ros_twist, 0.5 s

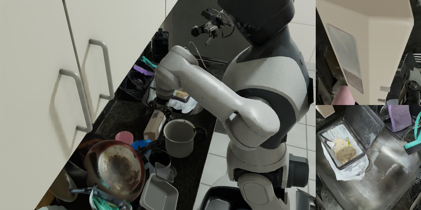R 343 -435 231, 57 70 -44, 78 -63 0, 119. L 399 -5 34, 17 9 -98, -98 -4 -17, 88. Camera 39 899 1034, 27 -68 -68, -93 -36 -1

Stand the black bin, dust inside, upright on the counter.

right_twist: {linear: {x: 0.000, y: 0.000, z: 0.000}, angular: {x: 0.00, y: 0.00, z: 0.00}}
right_gripper: {position: 0.120}
left_twist: {linear: {x: -0.013, y: -0.020, z: 0.126}, angular: {x: -0.11, y: 0.02, z: -0.01}}
left_gripper: {position: 0.089}
